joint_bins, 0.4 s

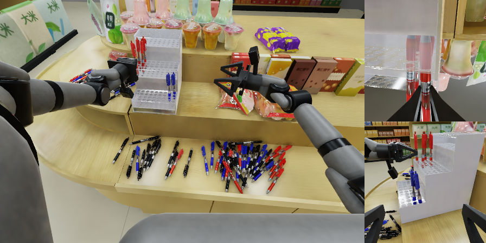R joints -16 29 -10 -95 33 6 -57, 623 -74 325, 38 93 0, 93 -38 -1, 89. L joints -62 37 -81 -57 -93 30 4, 710 245 329, 96 -26 -8, 26 96 0, 9. Torso joints 539. Base. Camera 65 59 663, 70 0 -72, 0 -100 0

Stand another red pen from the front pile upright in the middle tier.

128 128 128 128 128 128 128 252 129 128 129 129 128 128 129 69 128 128 128 128
